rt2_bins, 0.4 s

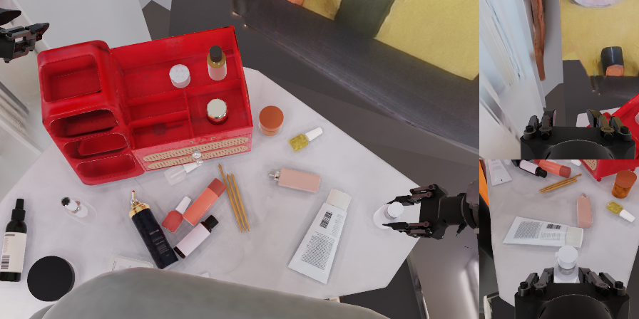R 326 -275 71, -2 58 -81, 100 0 -2, 38. L 474 359 334, 68 -18 -71, -25 -97 0, 51. Camera 108 -32 1107, 26 5 -97, 18 -98 0

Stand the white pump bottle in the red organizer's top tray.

0 129 130 145 128 128 128 186 128 128 128 128 128 128 109
